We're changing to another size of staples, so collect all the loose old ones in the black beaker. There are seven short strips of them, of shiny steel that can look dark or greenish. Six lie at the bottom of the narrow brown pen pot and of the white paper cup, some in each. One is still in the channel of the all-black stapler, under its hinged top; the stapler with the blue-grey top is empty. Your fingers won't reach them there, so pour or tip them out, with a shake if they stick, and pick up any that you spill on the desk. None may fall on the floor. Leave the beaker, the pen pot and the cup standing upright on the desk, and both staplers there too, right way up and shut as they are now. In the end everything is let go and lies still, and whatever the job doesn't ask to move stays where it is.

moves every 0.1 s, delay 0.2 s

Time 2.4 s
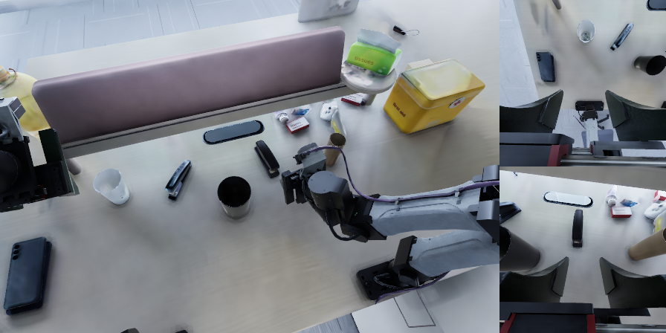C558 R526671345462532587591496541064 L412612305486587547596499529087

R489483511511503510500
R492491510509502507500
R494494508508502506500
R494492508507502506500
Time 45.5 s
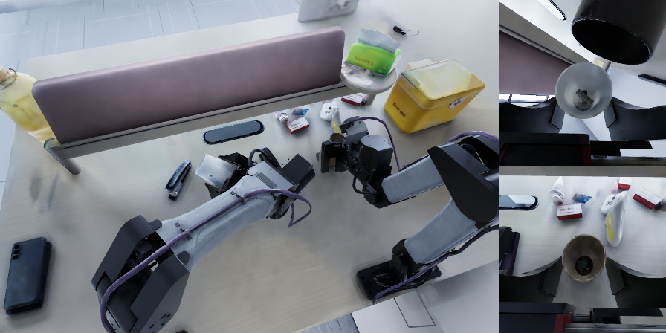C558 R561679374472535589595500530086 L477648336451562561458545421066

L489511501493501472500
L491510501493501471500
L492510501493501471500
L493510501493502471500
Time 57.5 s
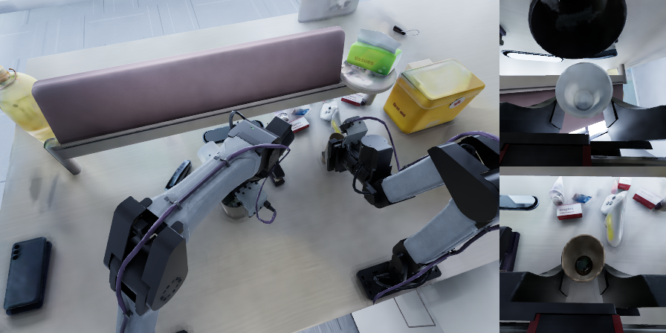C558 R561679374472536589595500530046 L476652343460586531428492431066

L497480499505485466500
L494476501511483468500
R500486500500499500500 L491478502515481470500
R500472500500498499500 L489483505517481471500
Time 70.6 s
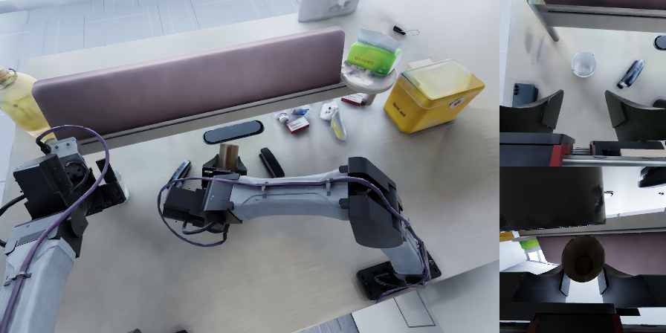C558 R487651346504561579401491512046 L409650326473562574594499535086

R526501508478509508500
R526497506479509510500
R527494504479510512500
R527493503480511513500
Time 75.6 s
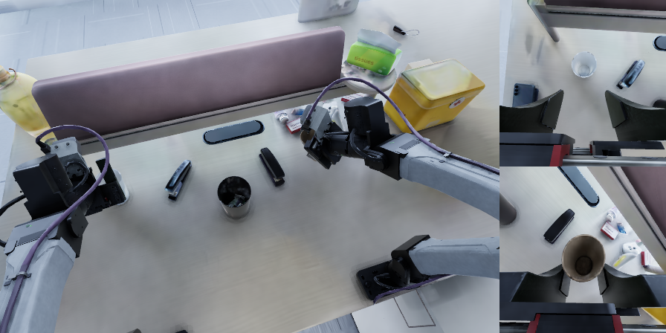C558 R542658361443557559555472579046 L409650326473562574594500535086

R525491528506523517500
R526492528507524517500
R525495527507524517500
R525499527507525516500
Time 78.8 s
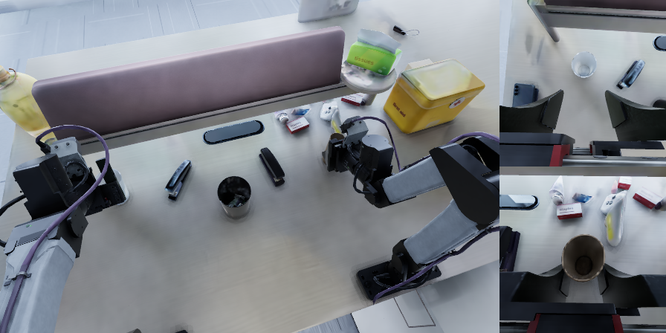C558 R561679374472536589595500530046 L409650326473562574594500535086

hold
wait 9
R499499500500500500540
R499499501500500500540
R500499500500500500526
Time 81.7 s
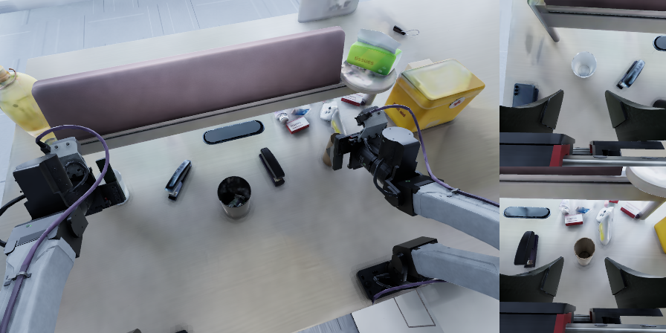C558 R564657365472537589595500531085 L409650326473562574594500535086

R512492467476500492500
R511488467479500493500
R509496472484500495500
R508506477488500496500
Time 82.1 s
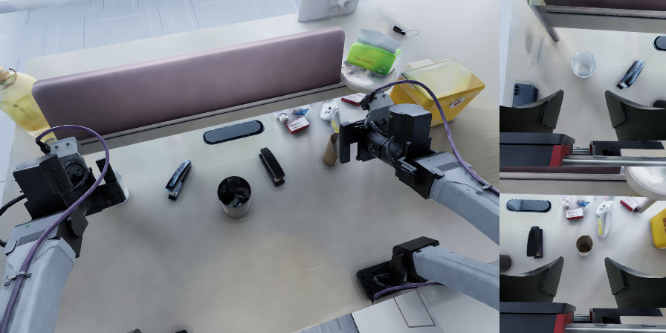C558 R565649361474552581595500531085 L409650326473562574594500535086

R507513481490500497500
R505510487493500497500
R504506490496500498500
R503504493497500499500
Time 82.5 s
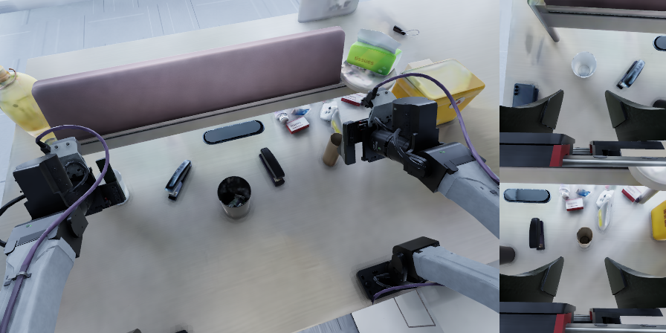C558 R566649357475559577595500531085 L409650326473562574594500535086

R503502495
R502501497
R501500498
hold
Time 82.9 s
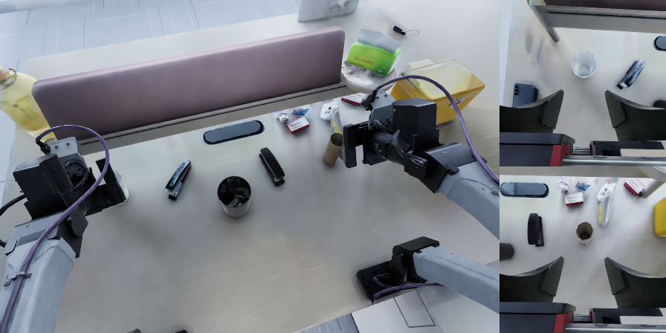C558 R567650355476561575595500530085 L409650326473562574594500535086

hold
hold
hold
hold
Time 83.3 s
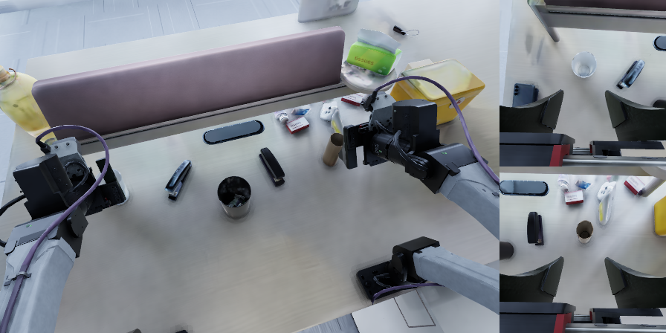C558 R567650355476561575595500531085 L409650326473562574594500535086

hold
hold
hold
hold
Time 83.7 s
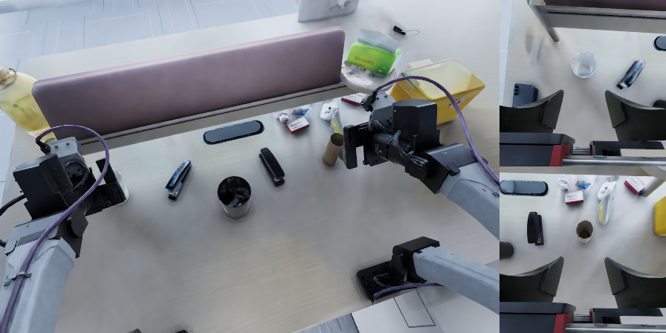C558 R567650355476561575595500531085 L409650326473562574594500535086

hold
hold
hold
hold
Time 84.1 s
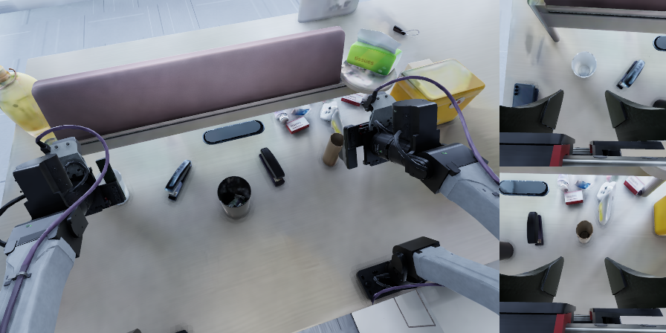C558 R567650355476561575595500530085 L409650326473562574594500535086

hold
hold
hold
hold
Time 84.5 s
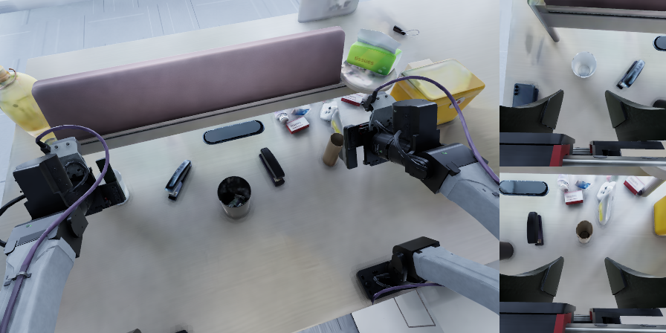C558 R567650355476561575595500530085 L409650326473562574594500535086

done
